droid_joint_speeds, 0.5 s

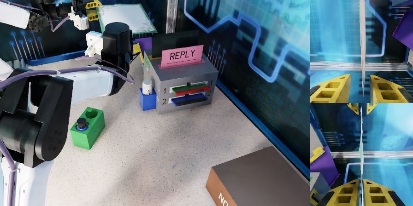R joints 47 119 90 27 -21 -90, 380 193 274, 37 93 -3, 2 2 100, 1. L joints 32 67 33 36 40 90, 361 401 275, 99 -15 1, 1 1 -100, 21. Camera 160 -514 658, 32 67 -67, 91 -41 3

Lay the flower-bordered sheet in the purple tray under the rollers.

[0.00, 0.00, 0.00, 0.00, 0.00, 0.00, 1.00, 0.00, 0.00, 0.00, 0.00, -0.02, 0.00, 1.00]
